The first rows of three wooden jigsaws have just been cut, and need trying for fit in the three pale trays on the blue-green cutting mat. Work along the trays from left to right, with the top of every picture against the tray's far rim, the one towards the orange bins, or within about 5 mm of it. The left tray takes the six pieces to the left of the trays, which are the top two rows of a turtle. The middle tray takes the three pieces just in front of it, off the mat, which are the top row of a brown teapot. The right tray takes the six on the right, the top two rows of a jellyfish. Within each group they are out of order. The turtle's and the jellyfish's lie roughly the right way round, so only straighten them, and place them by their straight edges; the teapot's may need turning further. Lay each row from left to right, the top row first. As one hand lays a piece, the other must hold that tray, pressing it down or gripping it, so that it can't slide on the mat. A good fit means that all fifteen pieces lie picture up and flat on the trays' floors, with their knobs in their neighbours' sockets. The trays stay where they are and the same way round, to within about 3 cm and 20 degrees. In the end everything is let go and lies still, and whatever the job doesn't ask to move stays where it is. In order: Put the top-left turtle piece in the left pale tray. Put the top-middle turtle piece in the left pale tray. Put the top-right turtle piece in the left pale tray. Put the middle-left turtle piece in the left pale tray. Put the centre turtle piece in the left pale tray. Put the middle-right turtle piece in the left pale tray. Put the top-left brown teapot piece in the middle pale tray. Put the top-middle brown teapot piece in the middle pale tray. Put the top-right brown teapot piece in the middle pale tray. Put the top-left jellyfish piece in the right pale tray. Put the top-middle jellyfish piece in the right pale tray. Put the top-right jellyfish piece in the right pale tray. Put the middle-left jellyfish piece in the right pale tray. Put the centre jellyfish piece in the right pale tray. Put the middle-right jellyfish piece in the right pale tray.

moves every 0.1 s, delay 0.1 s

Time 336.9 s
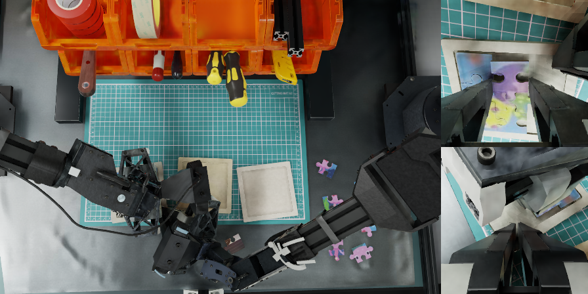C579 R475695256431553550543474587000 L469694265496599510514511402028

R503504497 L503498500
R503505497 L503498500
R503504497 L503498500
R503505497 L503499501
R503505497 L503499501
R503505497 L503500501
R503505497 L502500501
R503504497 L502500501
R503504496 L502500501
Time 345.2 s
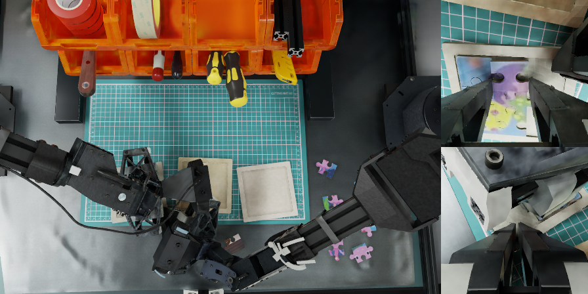C579 R475695256431553550543474587000 L469694265496599510515510402028

R503504497 L500500499500501500509
R503504497 L500500499500500500506
R503505497
R503505497
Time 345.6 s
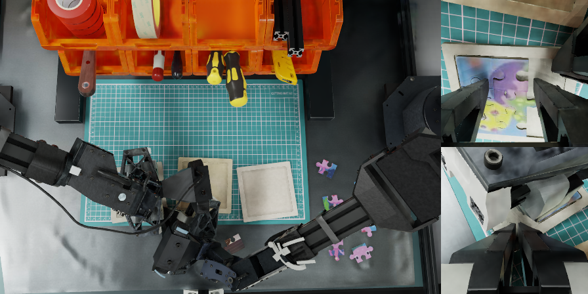C579 R475695256431553550543474587000 L469694265496599510515510402036

R503504496
R503505497
R503504497
R503504496
R503505497
R503505497
R503505497
R503504497
R503504497
R503505497
R503505497
R503505497
R503504496
R503504496
R503505497
R503504496
R503504496
R503504497 L501496501
R503504497 L502491500
R503505497 L502490506
R503505497 L503490511501501499500
R503504496 L504492516
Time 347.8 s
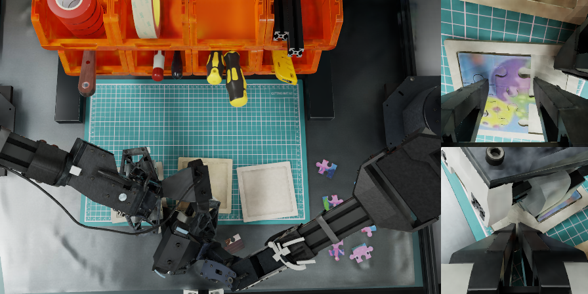C579 R475695256431553550543474587000 L469693266495599511514511402036

R503504496 L504494519
R503505497 L503497514
R503504497 L501499509
R503505497 L500499504
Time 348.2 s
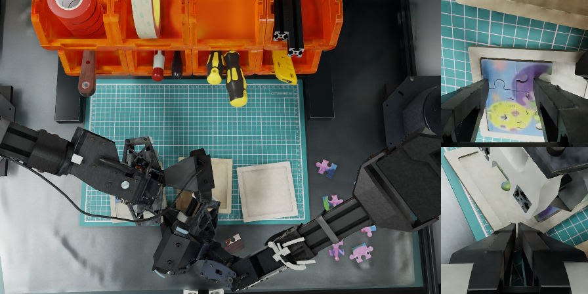C579 R475695256431553550543474587000 L470692270495599511514512402036

R503504496 L500500503
R503504497 L500500503
R503505497 L500500503
R503505497 L500502503
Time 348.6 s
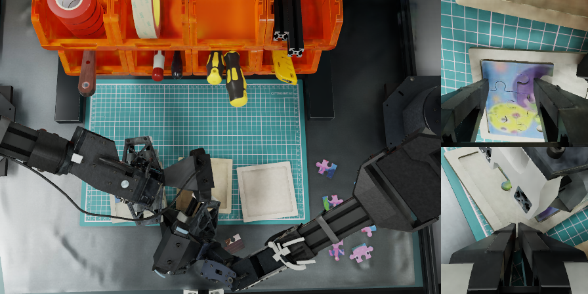C579 R475695256431553550543474587000 L470693270496599511514512402036

R503504496 L499504503
R503505497 L498505503
R503504496 L498505503
R503504496 L498504503
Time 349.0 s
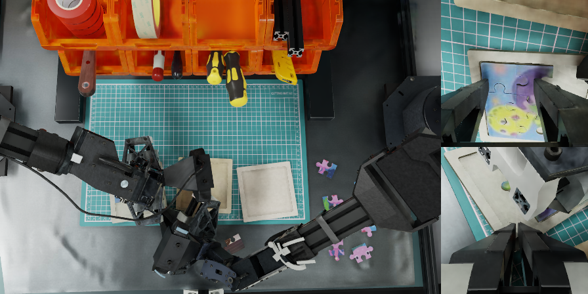C579 R475695256431553550543474587000 L470693270497599511514511402036

R503504496 L498504504
R503504497 L498502503
R503504497 L499501503
R503504496 L499500503
R503504496 L499499503
R503504497 L500496503
R503504497 L500494503
R503504496 L500494497
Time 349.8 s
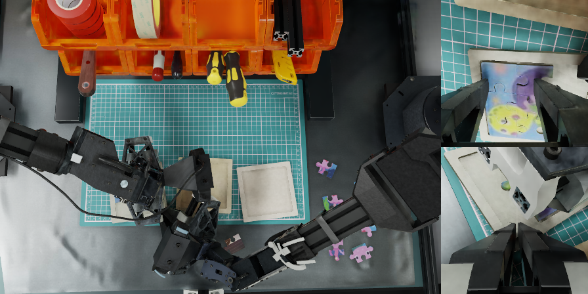C579 R475695256431553550543474587000 L470693271496599511514512402036

R503505497 L500495493
R503504497 L502495489
R503504496 L502496487
R503504497 L502496488
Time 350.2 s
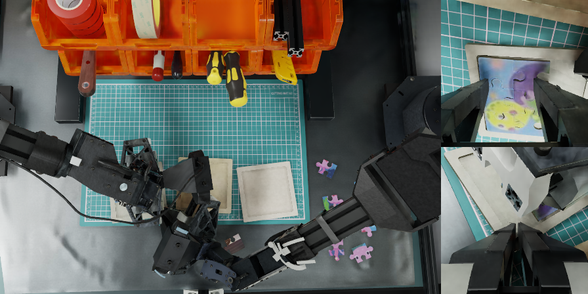C579 R475695256431553550543474587000 L469692269496599512514512402036

R503504497 L501497489498500499500
R503505497 L501498490
R503504497 L502500494
R503504497 L502501496
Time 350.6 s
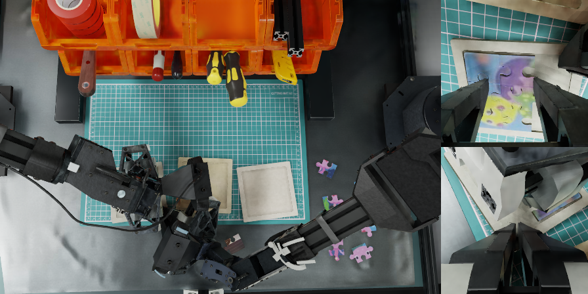C579 R475695256431553550543474587000 L469692266496599510515511402036

R503504497 L503501497
R503505497 L502500497
R503505497 L502500498
R503504497 L502500498
R503504497 L502500498
R503504496 L501499498
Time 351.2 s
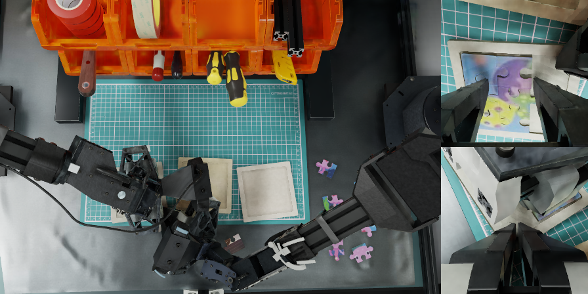C579 R475695256431553550543474587000 L469693266496599510515511402036

R503504497 L501499498
R503505497
R503504497
R503504496
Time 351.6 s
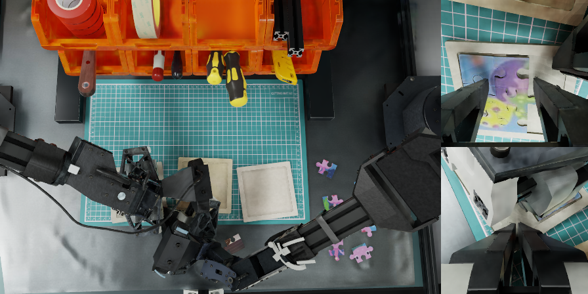C579 R475695256431553550543474587000 L469692265496599510515510402036

R503505497
R503504497
R503504497
R503505497 L500503500499500500500
R503505497 L499506501497500500500
R503504496 L500506501
R503504497 L497507504
R503504497 L497506506
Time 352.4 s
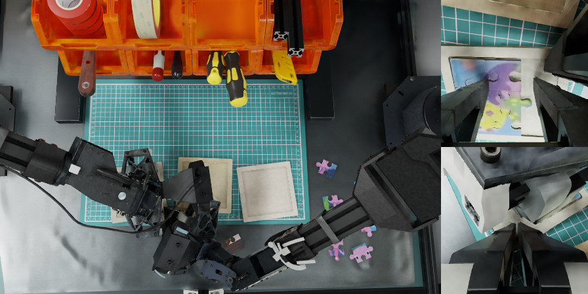C579 R475695256431553550543474587000 L470693264498600507514507401036

R503504496 L496505506
R503505497 L496504506
R503504497 L497504506
R503505497 L497504506
R503505497 L497503506
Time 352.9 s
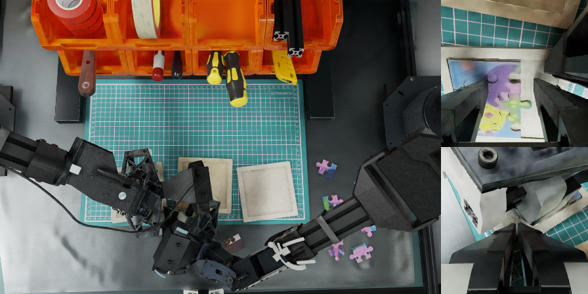C579 R475695256431553550543474587000 L470694264497600507514507401036

R503505497 L498502505
R503504497 L499501504
R503504497 L499501503
R503504497 L498502503
R503504497 L499501503
R503504497 L499501503
R503504496 L499501503
R503504497 L500500502
R503504497 L500500502
R503504496 L499501502
R503504496 L500500502
R503504496 L500500502
R503504498 L500500502
R503504498 L500500502
R503504496 L500500502
R503504496 L500500502501499500488
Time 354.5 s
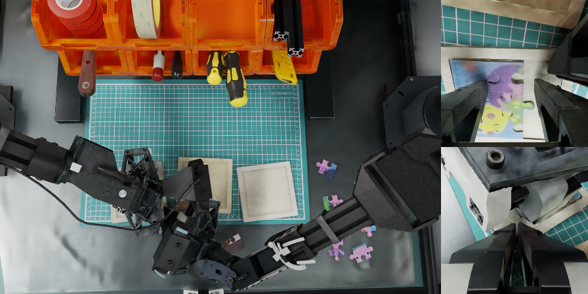C579 R475695256431553550543474587000 L470694265497600507514507401036

R503504497 L500500502501499500488
R503504497 L500501502500500500492
R503504497
R503504496
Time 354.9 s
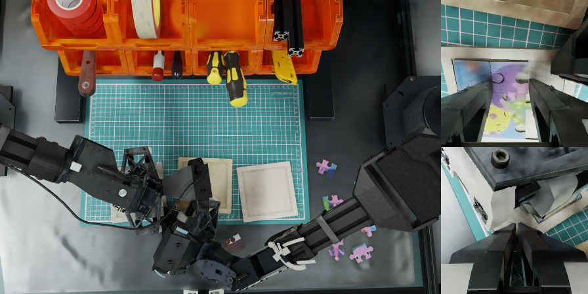C579 R475695256431553550543474587000 L470694265497600507515507401028

R503504497
R503504497 L500499500500500500507
R503504496 L500497500
R503504496 L500496500
R503504497 L501494499
R503504497 L500494496504501497500
R503504496 L498494493509502494500
R503504496 L497493492512503493500
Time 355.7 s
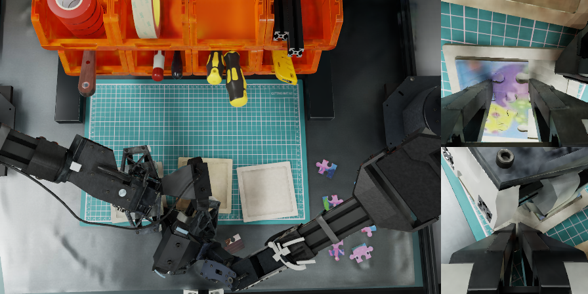C579 R475695256431553550543474587000 L469694266499599512515512402028

R503504496 L498493491508504494500
R503504497 L498495492504503497500
R503504498 L498495492
R503504497 L499495493
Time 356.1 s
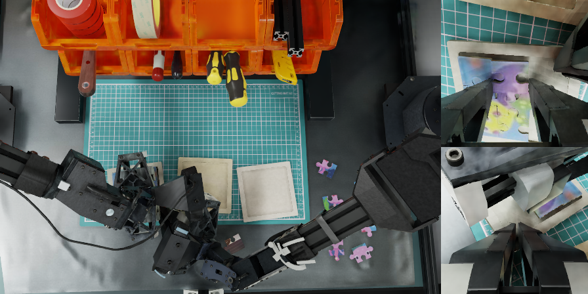C579 R475695256431553550543474587000 L469694266503598519514519403028

R503504496 L499496494
R503504496 L500496495
R503504497 L500498496
R503504496 L501497496
R503504496 L500497496
R503504497 L500497496
R503504496 L500497495
R503504497 L500498495
R503504497 L500498496
R503504496 L500498496
R503504497 L500498496
R503504498 L500498497
R503504498 L500499497
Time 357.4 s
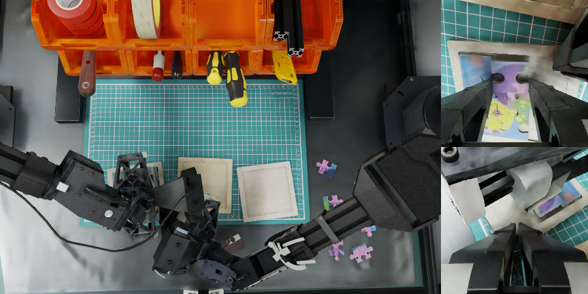C579 R475695256431553550543474587000 L469693265503598520514519403028

R503504497 L500500498
R503504496
R503504498
R503504497
R503504496
R503504497
R503504498 L500498498500501500500
R503504497 L500496496500502500500
R503504497 L499496495
R503504497 L499498496
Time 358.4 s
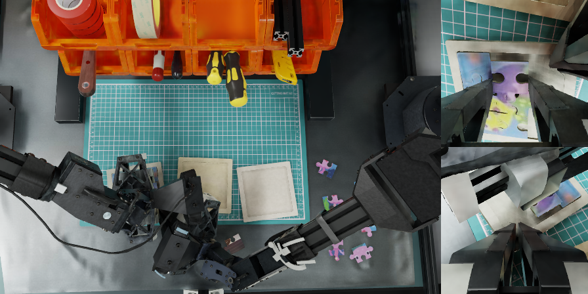C579 R475695256431553550543474587000 L469693264504598520512519403028

R503504497 L500500499
R503504498 L501501502
R503504498 L501502502
R503504498 L502502503
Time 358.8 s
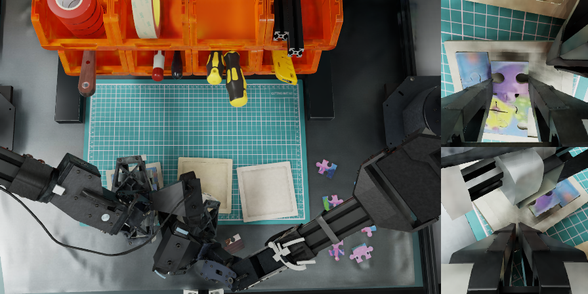C579 R475695256431553550543474587000 L469692264504598519512519403028

R503504498 L502502503
R503504498 L502503504
R503504498 L502503504
R503504498 L502504504
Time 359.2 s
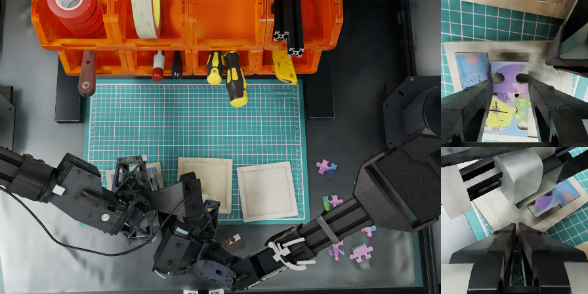C579 R475695256431553550543474587000 L469693264504598519511519402028

R503504498 L502504504
R503504498 L501505504
R503504498 L502505504
R503504498 L501505504
R503504498 L501505505
R503504498 L501505505
R503504498 L502503504
R503504498 L501502504
R503504498 L501501503
R503504498
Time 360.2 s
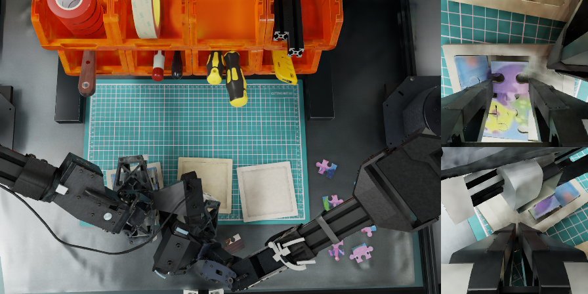C579 R475695256431553550543474587000 L469694264504598519511519402027

R503504498
R503504498
R503504498
R503504498
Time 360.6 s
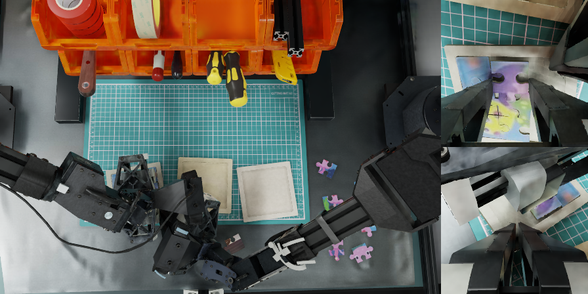C579 R475695256431553550543474587000 L469694265504598520512519403027

R503504498
R503504498 L500497500
R503504498 L500494500
R503504498 L500494497499499499500
R503504498 L500494494499498499500
R503504498 L500494493
R503504498 L499495493
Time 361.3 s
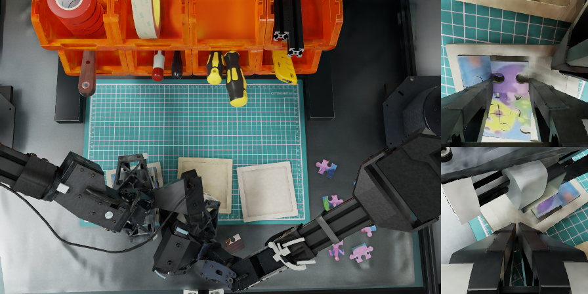C579 R475695256431553550543474587000 L469693265503598520513519403027

R503504498 L500496495
R503504498 L501497497
R503504498 L501497497
R503504498 L502498498
R503504498 L502498498
R503504498 L502498498
R503504498 L502499499
R503504498 L502499499
R503504498 L502500499
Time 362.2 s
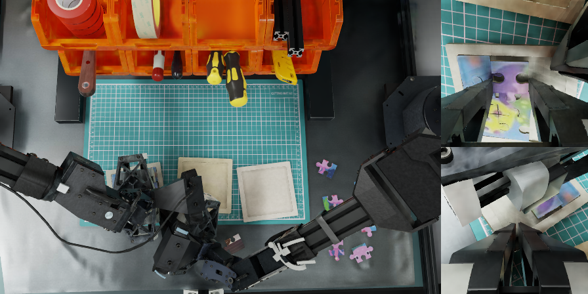C579 R475695256431553550543474587000 L469694265503598520513519403027

R503504498
R503504498
R503504498
R503504498
R503504498
R503504498
R503504498
R503504498
R503504498
R503504498
R503504498
R503504498
R503504498
R503504498
R503504498 L500500500500500500514
R503504498 L499501500500500500509
R503504498 L499501500500500500505
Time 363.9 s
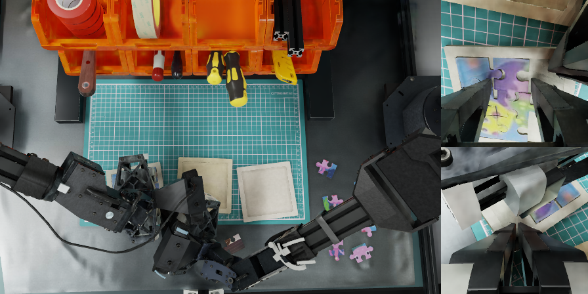C579 R475695256431553550543474587000 L470693265504598519513518403037

R503504498
R503504498
R503504498
R503504498
R503504498
R503504498
R503504498
R503504498
R503504498
R503504498
R503504498
R503504498
R503504498
R503504498
R503504498
R503504498
R503504498 L500495500
R503504498 L501491500
R503504498 L501490506498500502500
R503504498 L502490511496500504500
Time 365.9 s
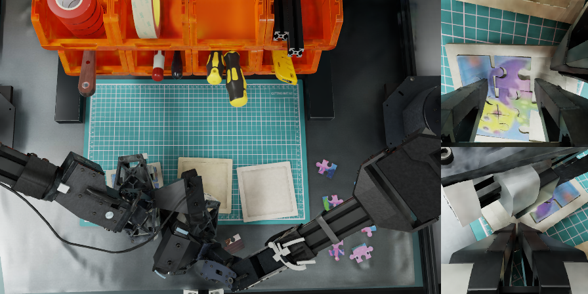C579 R475695256431553550543474587000 L468693265501598519512519403037

R503504498 L505492516494499504500
R503504498 L507493517493498504500
R503504498 L507495510494499501500
R503504498 L505497503497499500500
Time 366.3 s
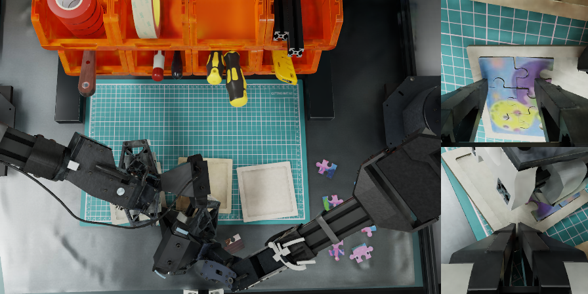C579 R475695256431553550543474587000 L469693271494599513512514402037

R503504498 L504498498
R503504498 L504499497
R503504498 L504500497
R503504498 L504501497
R503504498 L503501497
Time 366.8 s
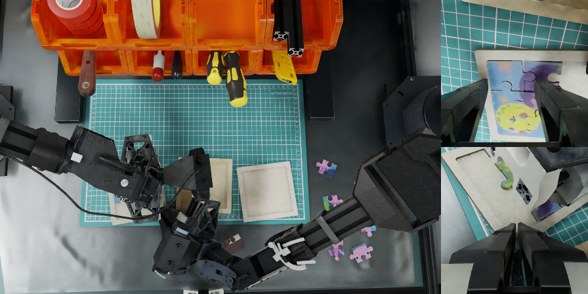C579 R475695256431553550543474587000 L469693272495599513512513402037

R503504498 L502502497
R503504498 L502503497
R503504498 L501504498
R503504498 L500504499
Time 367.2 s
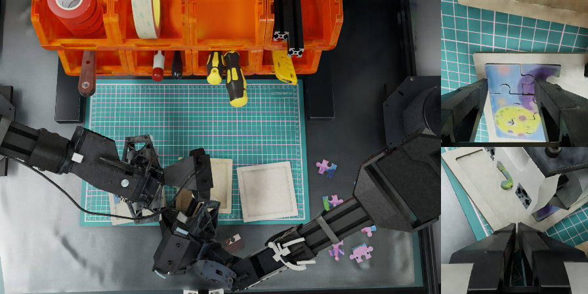C579 R475695256431553550543474587000 L469694271495599512512513402037

R503504498 L500503498
R503504498 L501502498
R503504498 L501500498
R503504498 L501499498
R503504498 L501498498
R503504498 L502496497
R503504498 L502494497
R503504498 L502494492501500497500
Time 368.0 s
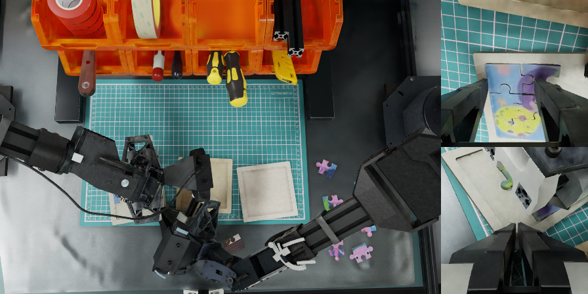C579 R475695256431553550543474587000 L469693272495599513512513402037

R503504498 L502494488502500495500
R503504498 L503494484503501494500
R503504498 L501494484503501495500
R503504498 L501494487503501495500
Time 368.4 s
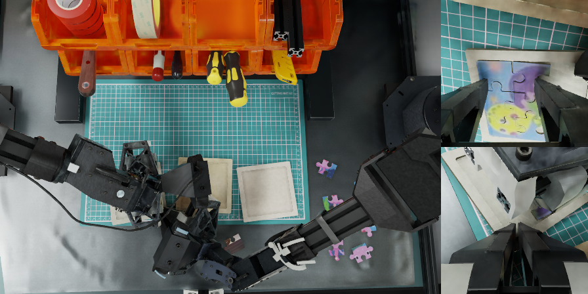C579 R475695256431553550543474587000 L469693268498599516513517402037

R503504498 L502494488502501495500
R503504498 L502494489502501495500
R503504498 L501496492501501496500
R503504498 L501497494
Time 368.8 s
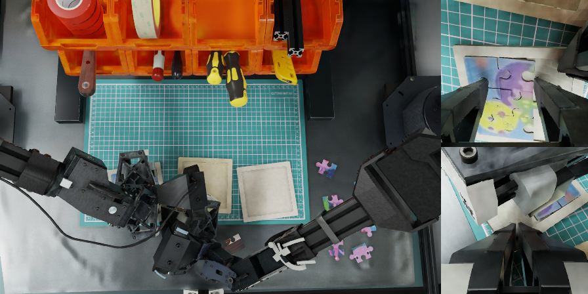C579 R475695256431553550543474587000 L469693266502598520513519403037

R503504498 L501497496
R503504498 L501497497
R503504498 L501496497
R503504498 L501496497
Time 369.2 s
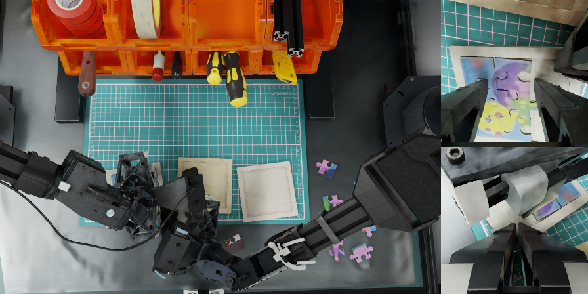C579 R475695256431553550543474587000 L469693266503598520513519403037

R503504498 L501496497
R503504498 L501496497
R503504498 L501496497
R503504498 L501497497
R503504498 L500498498
R503504498
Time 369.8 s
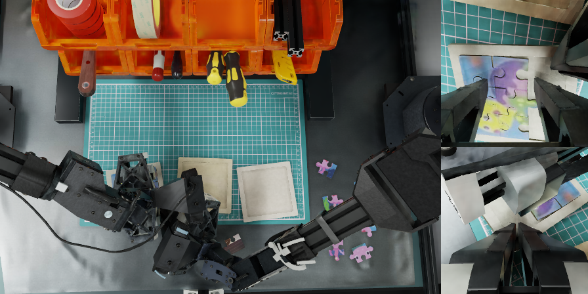C579 R475695256431553550543474587000 L469692265504598519513519403037

R503504498
R503504498
R503504498
R501501499
R499498501
R500494501
R500491501
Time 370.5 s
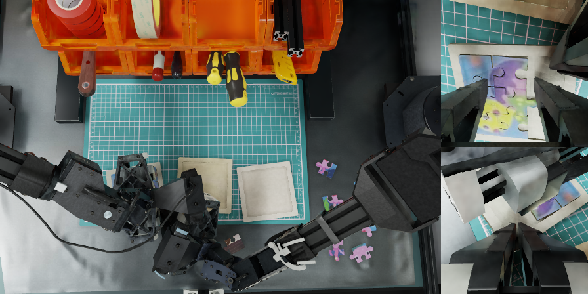C579 R475695256431553550542473587000 L469692265504598519513518403037

R500486501 L492499500498494500505
R499482501 L483498499496489500505
R503479502 L484493494495486499500
R507475502499502502500 L490490489495486499500
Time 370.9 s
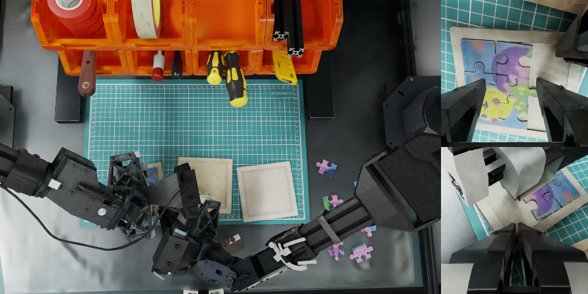C579 R476695256433555549541472587000 L466691264503599516524515404041

R518474502499503502500 L509493485495486500500
R526472504499504503500 L525497484495486500500
R519473505499503504500 L525500488496490500500
R522475505499503504500 L526502489496491501500
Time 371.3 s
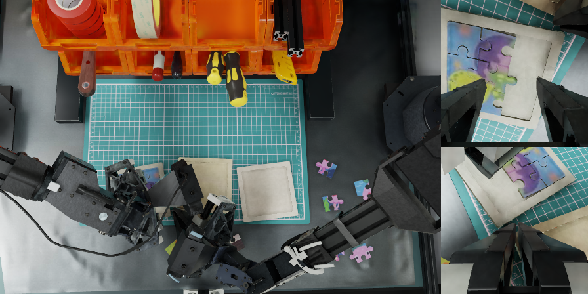C579 R485692255434556551543472586000 L470689258502599511538509408041

R528477507499503503500 L529504488496489501500
R527478506500503503500 L528504488496490501500
R529480505500503503500 L526504486496489501500
R530482506499504503500 L525504483496489501500
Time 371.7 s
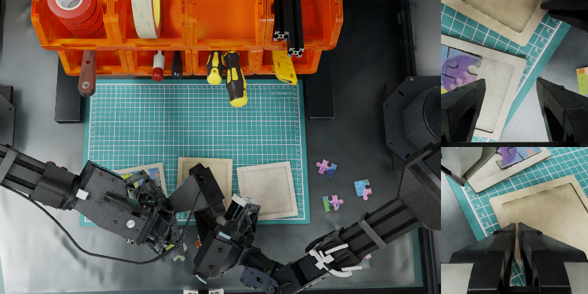C579 R496690255436555553545471585000 L478689253500600506548505413041

R528483506499503503500 L523505483496490500500
R517484506499502503500 L516503489498494500500
R513486506500502503500 L511504489498495500500
R511487507500503503500 L508504488498495501500
